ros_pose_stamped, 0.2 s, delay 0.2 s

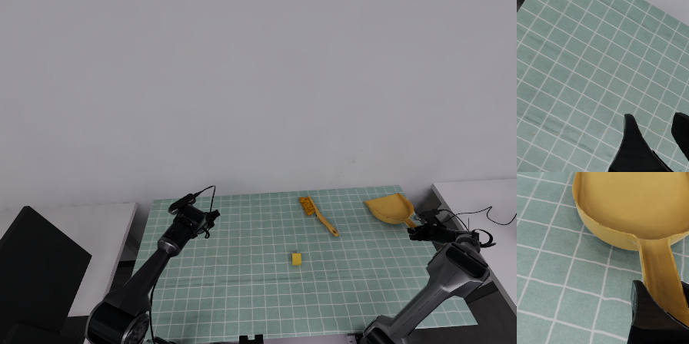R 377 -605 58, 62 12 -78, 21 -98 2, 28. L 341 219 229, 40 10 -91, 49 -87 12, 35. Camera -91 26 972, 67 -1 -74, -5 -100 -3
right_pose: {position: {x: 0.3766, y: -0.6053, z: 0.0579}, orientation: {x: -0.937, y: -0.104, z: -0.333, w: 0.025}}
right_gripper: {position: 0.0278}
left_pose: {position: {x: 0.3413, y: 0.2192, z: 0.2290}, orientation: {x: 0.943, y: 0.259, z: 0.210, w: 0.006}}
left_gripper: {position: 0.0352}

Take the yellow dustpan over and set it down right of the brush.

right_pose: {position: {x: 0.3759, y: -0.6031, z: 0.0496}, orientation: {x: -0.938, y: -0.096, z: -0.332, w: 0.031}}
right_gripper: {position: 0.0000}
left_pose: {position: {x: 0.3412, y: 0.2192, z: 0.2291}, orientation: {x: 0.943, y: 0.259, z: 0.210, w: 0.006}}
left_gripper: {position: 0.0354}
